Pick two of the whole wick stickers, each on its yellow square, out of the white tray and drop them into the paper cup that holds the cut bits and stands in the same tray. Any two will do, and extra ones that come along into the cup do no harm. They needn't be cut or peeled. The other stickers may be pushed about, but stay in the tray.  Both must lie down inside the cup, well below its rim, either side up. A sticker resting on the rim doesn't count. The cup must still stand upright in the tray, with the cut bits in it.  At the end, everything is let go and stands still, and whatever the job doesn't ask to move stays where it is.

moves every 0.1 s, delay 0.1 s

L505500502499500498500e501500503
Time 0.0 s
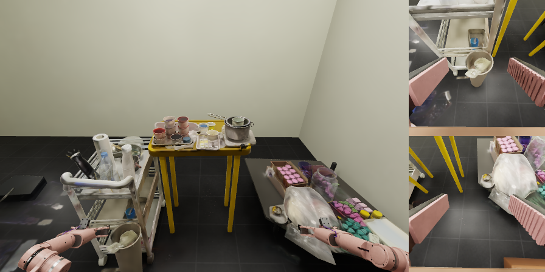C530 R609686378497568573600505500082e613630252 L388687381499569573600503499081e383629255 E500530

R497501501 L520499507498499494500e502500512
R497501501 L541497514496499489500e505499525
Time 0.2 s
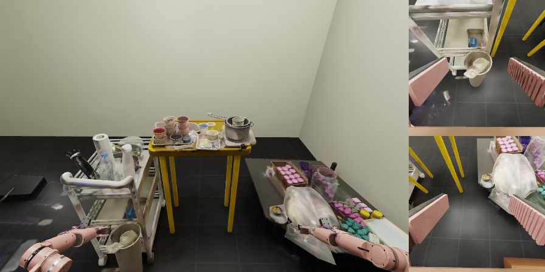C530 R609686378497568573600505500082e613630252 L390687382500569572600500499081e384629256 E500530

R498501500 L561493518492500485500e508497538
R498501500 L578485520490500482500e512493549
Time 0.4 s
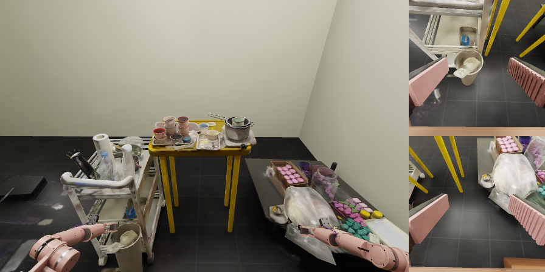C530 R609686378497568573600505500082e613630252 L401687384507572569600490500081e385629262 E500530

L591476517487502481500e514488556
L597468509484504482500e516481562
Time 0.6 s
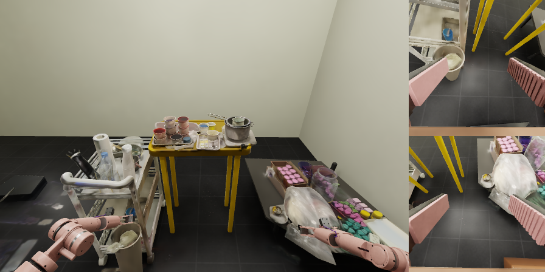C530 R609686378497568573600505500082e613630252 L419684388518577561597476502081e388627273 E500530

L596458499482506486500e518473564
L589451487481508491500e520465564
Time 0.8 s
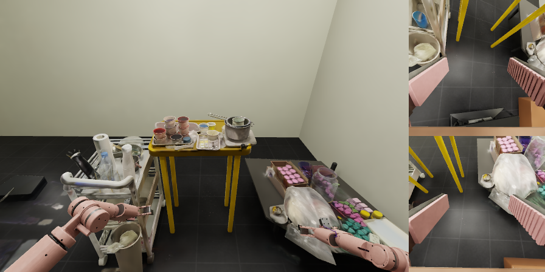C530 R609686378497568573600505500082e613630252 L440677388530582549593464503081e392622286 E500530

L575445477481508496500e521457561
L556443469482508503500e521450556
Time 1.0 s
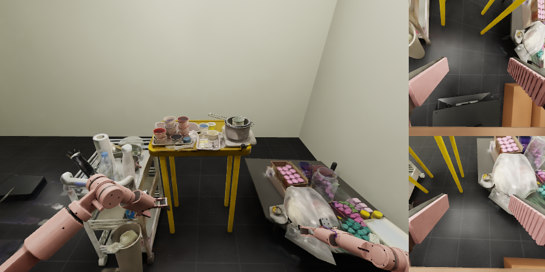C530 R609686378497568573600505500082e613630252 L458667383537586534591459503081e397614300 E500530

L535442464484507508500e520445550
L515443465486506512500e519442542
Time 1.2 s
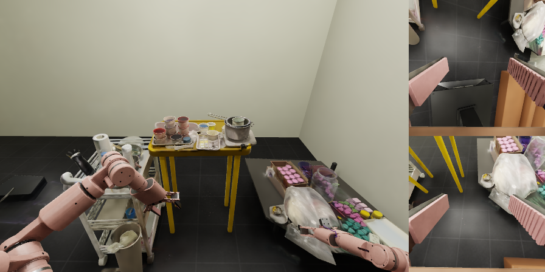C530 R609686378497568573600505500082e613630252 L469656375536591520593463504081e401603311 E500530

L499445467489504516500e518441535
L488448472492502517500e515444527
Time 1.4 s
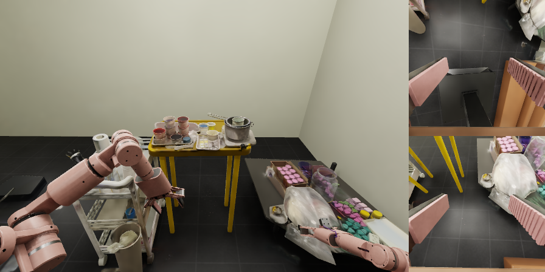C530 R609686378497568573600505500082e613630251 L471644367527596508596473503081e405591319 E500530

L481453477495501516500e512450519
L479460483497500515500e510459512
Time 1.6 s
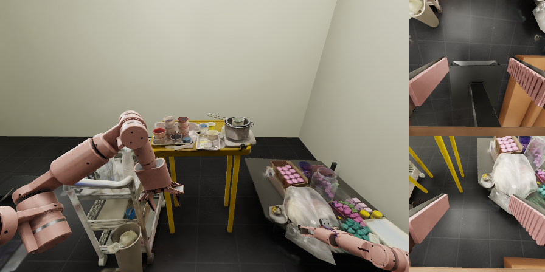C530 R609686378497568573600505500082e613630251 L469636362517598503598483503081e408582323 E500530

L482470488498500512500e508469508
L489482494499500506500e503483504
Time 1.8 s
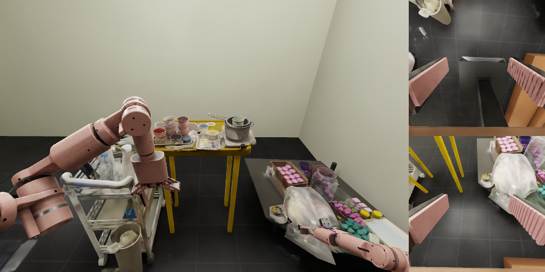C530 R609686378497568573600505500082e613630251 L463626357504600500600496503081e410572326 E500530

L495494498e500495501
hold
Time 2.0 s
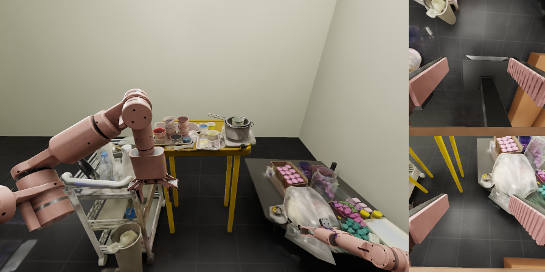C530 R609686378497568573600505500082e613630251 L462623356501600500600499503081e411569327 E500530

hold
hold
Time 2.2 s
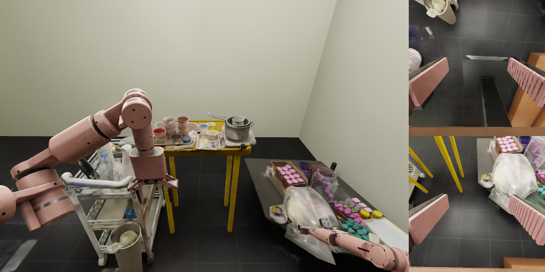C530 R609686378497568573600505500082e613630251 L462623356501600500600499503081e411569327 E500530

hold
B505499499
B510497499
B514496500
B518495500
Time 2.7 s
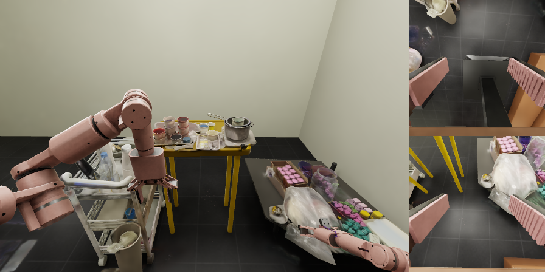C530 R609686378497568573600505500082e613630252 L461623356501600500600499503081e411569327 E500530

B519494500
B519493500
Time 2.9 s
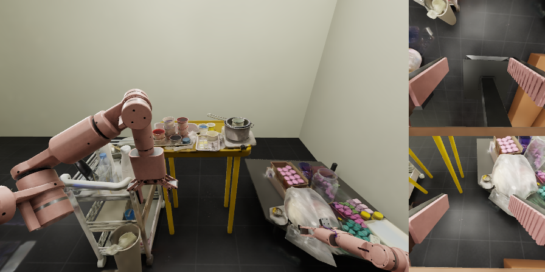C530 R609686378497568573600505500082e613630251 L461623356501600500600499503081e411569327 E500530

B519493500
B519493500
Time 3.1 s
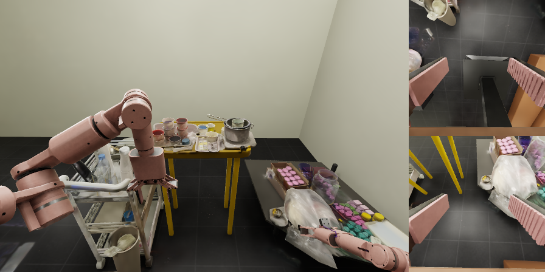C530 R609686378497568573600505500082e613630251 L461623356501600500600499503081e411569327 E500530

B518493500
B518494500
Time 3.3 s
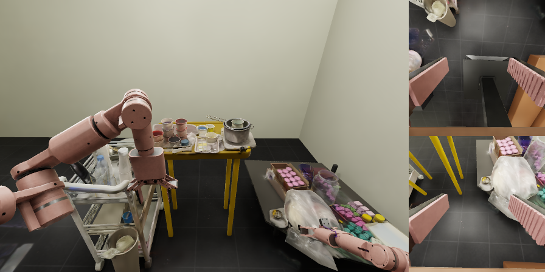C530 R609686378497568573600505500082e613630251 L461623356501600500600499503081e411569327 E500530

B518494500
B519494500
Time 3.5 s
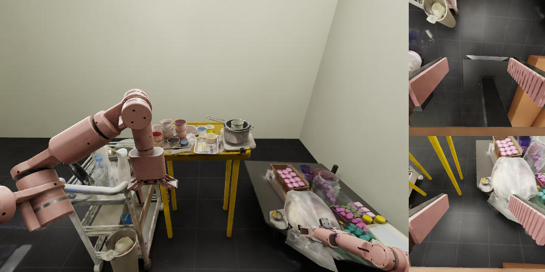C530 R609686378497568573600505500082e613630251 L461623356501600500600499503081e411569327 E500530

B519493500
B519493500
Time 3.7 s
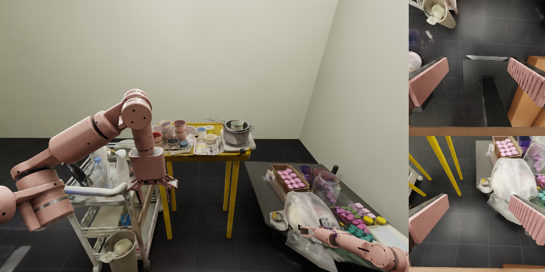C530 R609686378497568573600505500082e613630251 L461623356501600500600499503081e411569327 E500530

B519493500
B519493500
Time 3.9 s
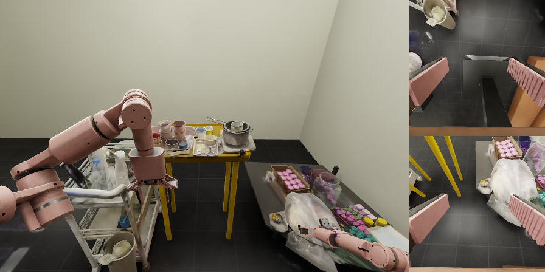C530 R609686378497568573600505500082e613630251 L461623356501600500600499503081e411569327 E500530

B519493500
B519493500
